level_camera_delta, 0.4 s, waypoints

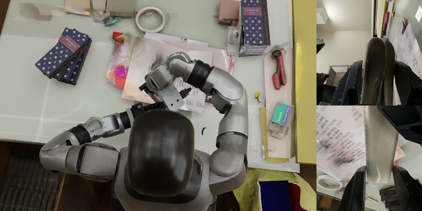R -15 1047 418, -16 96 23, -78 2 -63, 30. L 21 1071 365, 94 3 33, -3 100 2, 35. Camera 1166, 0 95 33, 100 0 0

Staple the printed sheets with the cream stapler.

R500501500500500500470 L500498500501500499527
